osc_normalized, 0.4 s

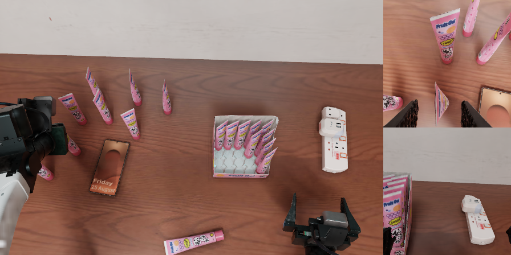R 242 -267 196, 99 -12 -6, -11 -98 15, 96. L 402 349 175, 69 7 -72, 8 -100 -2, 33. Camera 75 -4 878, 44 2 -90, 4 -100 0

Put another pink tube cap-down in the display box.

[0.000, 0.000, 0.000, 0.000, 0.000, 0.000, -1.00, 0.026, 0.036, -0.108, -0.016, 0.039, 0.022, 0.29]
